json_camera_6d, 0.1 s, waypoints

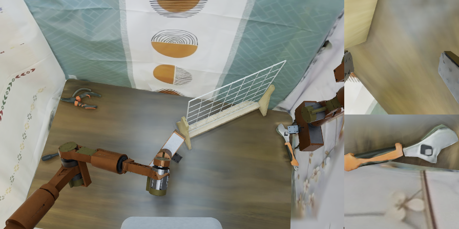R 468 80 1126, 1 36 93, 2 -93 36, 84. L -13 123 1092, 5 -2 100, -59 80 5, 57. Camera 1206, 0 -35 -94
{"right": {"position": [0.468, 0.080, 1.126], "rotation": [-1.000, -0.015, 0.017, 0.021, -0.932, 0.361], "gripper": 0.084}, "left": {"position": [-0.013, 0.123, 1.092], "rotation": [0.804, 0.594, -0.031, -0.593, 0.804, 0.049], "gripper": 0.057}}

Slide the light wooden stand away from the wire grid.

{"right": {"position": [0.468, 0.080, 1.126], "rotation": [-1.000, -0.014, 0.016, 0.019, -0.933, 0.361], "gripper": 0.084}, "left": {"position": [0.057, 0.123, 1.092], "rotation": [0.528, 0.847, 0.064, -0.846, 0.531, -0.049], "gripper": 0.057}}
